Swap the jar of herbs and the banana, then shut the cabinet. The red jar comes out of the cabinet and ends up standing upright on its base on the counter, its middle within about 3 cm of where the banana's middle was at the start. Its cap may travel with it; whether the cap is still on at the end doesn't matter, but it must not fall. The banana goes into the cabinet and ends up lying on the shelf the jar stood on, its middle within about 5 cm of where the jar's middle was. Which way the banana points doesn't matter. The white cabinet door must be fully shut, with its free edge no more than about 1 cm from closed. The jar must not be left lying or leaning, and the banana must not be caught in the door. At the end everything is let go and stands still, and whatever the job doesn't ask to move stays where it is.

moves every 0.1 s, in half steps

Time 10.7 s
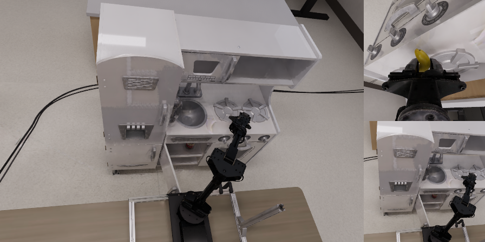C555 R603711399527582550413499548021

R531526500501508502490
R515530502
R509534502
R502522501
R501508502
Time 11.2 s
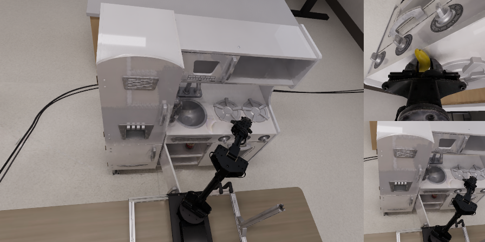C555 R607717398528582549414499551021

hold
hold
R499500504
R499500504
R501498504
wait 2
R499500502500502500516
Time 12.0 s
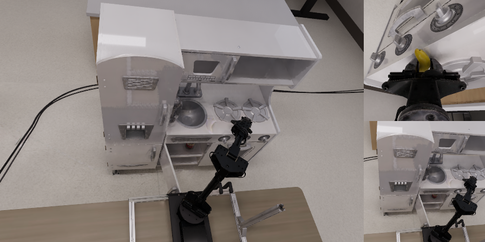C555 R607717398528582550414499551022

R500500500500502500516
R498500501500500500512
hold
hold
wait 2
R493470489503500497500
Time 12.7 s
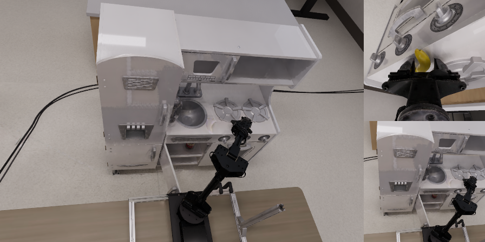C555 R607717398528582550414499551035

R486438479507500494500
R450440457513494493505
R419458441514488490505
R394490434514482492508
R386502436514476492506
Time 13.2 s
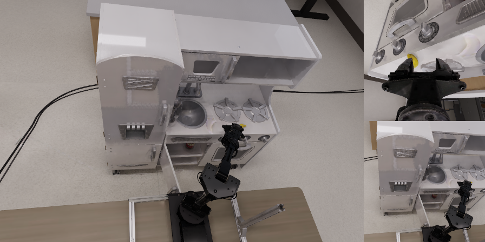C555 R594709388529576558411499546042

R388518436514474492509
R392526441516472492507
R407558454519472493506
R423586466521472493500
R445612479515480494500
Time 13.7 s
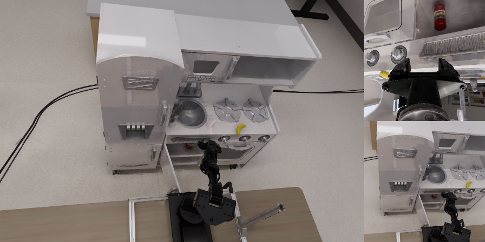C555 R569722376518559579403499523052

R465628491511488495500
R472636495507488496500
R472638495506488498500
R472628513510486499500
R475622529512488499500
